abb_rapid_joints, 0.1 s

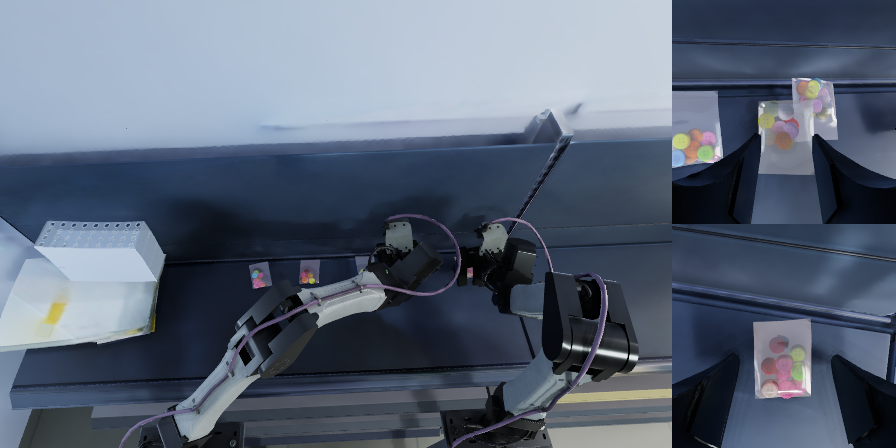R joints -13 99 31 31 -18 -13, 379 -352 19, 81 13 -57, 16 -99 0, 81. L joints -59 139 108 -16 -37 -47, 373 -163 48, 80 -16 -58, -6 -98 20, 44. Camera -89 15 914, 57 -2 -82, -5 -100 -1
T_ROB_R: MoveAbsJ [-13.0,98.6,31.0,31.0,-18.4,-13.2], vmax, fine, tool0;
T_ROB_R: g_MoveTo 80.7;
T_ROB_L: MoveAbsJ [-59.5,139.2,108.1,-15.9,-37.1,-46.9], vmax, fine, tool0;
T_ROB_L: g_MoveTo 44.2;

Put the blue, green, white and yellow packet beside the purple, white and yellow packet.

T_ROB_R: g_MoveTo 81.1;
T_ROB_L: MoveAbsJ [-58.6,141.6,109.5,-15.7,-39.6,-47.5], vmax, fine, tool0;
T_ROB_L: g_MoveTo 34.0;
